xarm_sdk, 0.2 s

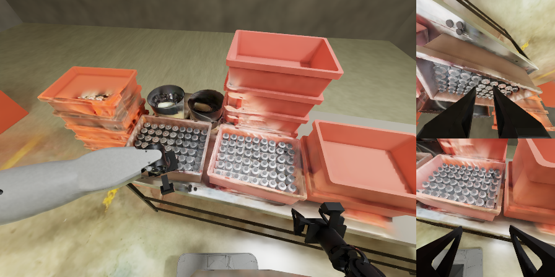R 282 -276 166, 80 -3 -60, -3 -100 1, 89. L 456 231 165, 36 11 -93, -31 95 0, 33. Base. Camera 159 60 743, 60 0 -80, 0 -100 0
right.set_servo_cartesian([282.2, -275.8, 166.4, 179.3, -53.4, -0.9])
right.set_gripper_position(844)
left.set_servo_cartesian([456.3, 230.6, 165.2, -179.9, 22.3, -162.2])
left.set_gripper_position(311)
base.move(0.0, 0.0, 0.0)

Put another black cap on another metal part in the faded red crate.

right.set_servo_cartesian([282.2, -275.7, 166.4, 179.4, -53.4, -1.1])
left.set_servo_cartesian([442.6, 223.4, 163.8, -180.5, 22.3, -168.1])
left.set_gripper_position(315)
